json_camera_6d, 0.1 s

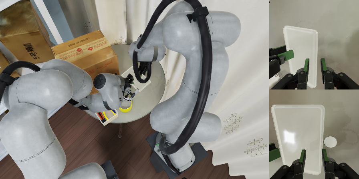R 47 -96 1147, -15 61 78, 67 -52 54, 40. L -25 -31 1111, 39 1 92, -56 80 23, 29. Camera 988, 0 -47 -88
{"right": {"position": [0.047, -0.096, 1.147], "rotation": [-0.731, -0.598, 0.329, 0.665, -0.518, 0.537], "gripper": 0.040}, "left": {"position": [-0.025, -0.031, 1.111], "rotation": [0.732, 0.602, -0.321, -0.558, 0.799, 0.226], "gripper": 0.029}}

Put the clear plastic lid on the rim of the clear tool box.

{"right": {"position": [0.043, -0.104, 1.150], "rotation": [-0.731, -0.596, 0.332, 0.667, -0.522, 0.531], "gripper": 0.040}, "left": {"position": [-0.025, -0.040, 1.115], "rotation": [0.727, 0.602, -0.329, -0.559, 0.798, 0.224], "gripper": 0.030}}
